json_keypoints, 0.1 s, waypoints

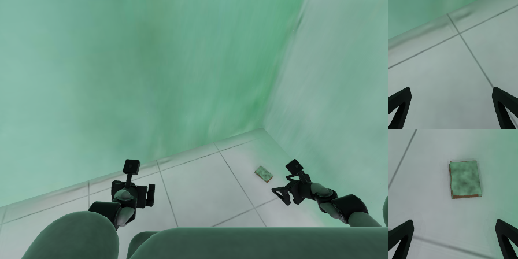R 439 -282 59, 57 42 -70, 59 -81 0, 89. L 388 253 129, 67 -7 -74, -11 -99 0, 89. Base. Camera 65 60 750, 70 0 -71, 0 -100 0
{"right": {"points": [370.5, -331.8, 143.7, 407.3, -237.6, 59.2, 471.6, -325.6, 59.5]}, "left": {"points": [307.6, 261.7, 218.4, 381.7, 198.4, 129.5, 393.6, 307.2, 129.4]}, "base": [0.0, 0.0, 0.000]}

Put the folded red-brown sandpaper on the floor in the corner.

{"right": {"points": [370.2, -331.7, 143.6, 407.6, -237.6, 59.3, 471.9, -325.5, 60.0]}, "left": {"points": [308.2, 262.3, 217.4, 382.4, 198.2, 129.2, 394.3, 307.0, 128.1]}, "base": [9.3, -3.3, 0.017]}
